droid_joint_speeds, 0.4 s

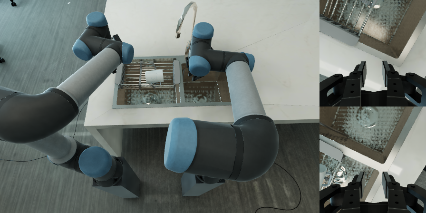R joints -190 -102 121 -111 -89 54, 411 -187 214, 6 1 -100, -90 -43 -5, 26. L joints -200 -91 110 -108 -90 44, 478 223 212, -1 1 -100, -90 -44 1, 24. Camera -192 -20 989, 49 0 -87, -3 -100 -2

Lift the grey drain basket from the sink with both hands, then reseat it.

[0.06, 0.10, 0.02, -0.14, 0.01, 0.20, 0.69, 0.02, 0.15, -0.07, -0.08, 0.00, 0.14, 0.71]
